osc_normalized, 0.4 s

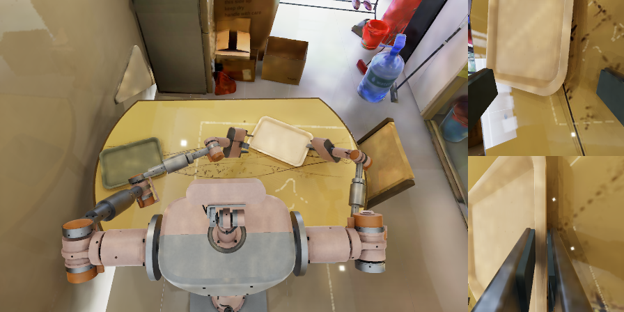R 608 -433 20, 60 42 -67, -34 -63 -70, 8. L 606 -111 59, 41 -61 -67, -69 27 -67, 78. Camera -193 -1 1250, 52 -3 -85, -2 -100 2

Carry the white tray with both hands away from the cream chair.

[0.000, 0.000, 0.000, 0.000, 0.000, 0.000, 1.00, -0.022, -0.095, 0.000, 0.001, -0.096, -0.103, -1.00]
